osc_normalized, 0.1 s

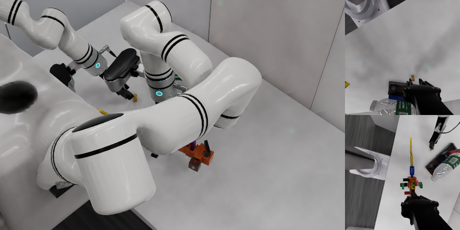R 298 -49 154, 10 -10 -99, 96 28 7, 8. L 381 216 47, 47 -18 -87, 36 93 0, 26. Camera -194 -531 1012, 47 46 -75, 70 -71 0

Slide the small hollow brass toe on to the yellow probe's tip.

[0.000, 0.000, 0.000, 0.000, 0.000, 0.000, 1.00, 0.027, -0.006, -0.044, 0.002, -0.001, 0.005, 0.32]
